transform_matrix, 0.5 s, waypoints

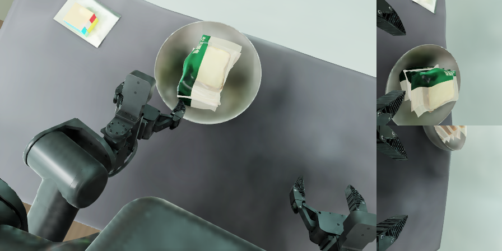R 258 -272 183, 79 12 -60, 16 -99 1, 105. L 321 165 195, 69 -6 -72, -8 -100 0, 105. Camera 155 31 947, 15 5 -99, 34 -94 0
right matrix: 0.593 0.163 0.789 0.258 0.104 -0.987 0.125 -0.272 0.798 0.008 -0.602 0.183; gripper: 0.105
left matrix: 0.721 -0.084 0.688 0.321 -0.063 -0.996 -0.056 0.165 0.690 -0.002 -0.723 0.195; gripper: 0.105

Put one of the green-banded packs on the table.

right matrix: 0.594 0.161 0.788 0.259 0.108 -0.987 0.120 -0.327 0.797 0.014 -0.604 0.183
left matrix: 0.818 -0.060 0.573 0.374 -0.050 -0.998 -0.033 0.112 0.574 -0.001 -0.819 0.207
